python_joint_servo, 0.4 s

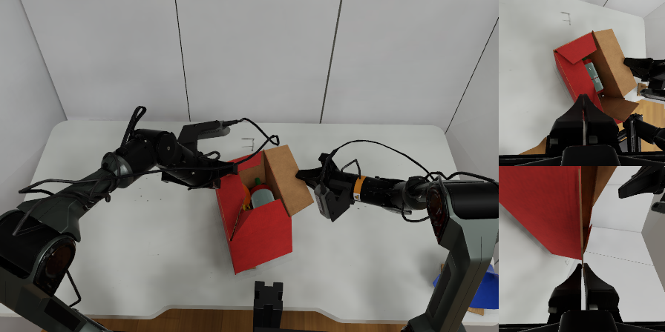R joints 3 107 -45 -71 -56 -61, 377 -102 161, 46 83 -32, 13 30 95, 3. L joints -26 89 -66 -17 46 -14, 315 93 218, 30 -40 -87, -14 -92 37, 0. Camera -235 9 980, 62 1 -79, 2 -100 0
right.servo_j([0.058, 1.860, -0.781, -1.241, -0.977, -1.064])
right.gripper.move(0.003)
left.servo_j([-0.446, 1.552, -1.148, -0.290, 0.806, -0.247])
left.gripper.move(0.000)

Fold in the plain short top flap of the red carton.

right.servo_j([0.049, 1.873, -0.666, -1.138, -1.052, -1.346])
right.gripper.move(0.000)
left.servo_j([-0.448, 1.539, -1.129, -0.288, 0.772, -0.252])
